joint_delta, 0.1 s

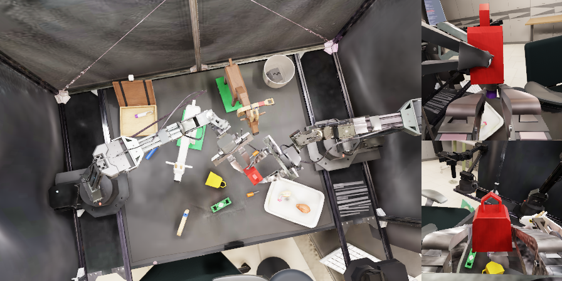R joints -3 -31 41 71 27 -87, -67 -91 338, -38 88 -29, 88 44 18, 49. L joints 17 27 -11 -81 75 110, -52 -82 288, -88 -42 -19, -40 90 -16, 12. Camera -89 61 1346, 15 -4 -99, -19 -98 1

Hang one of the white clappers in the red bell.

R500500500500500500490 L505510502501500499488
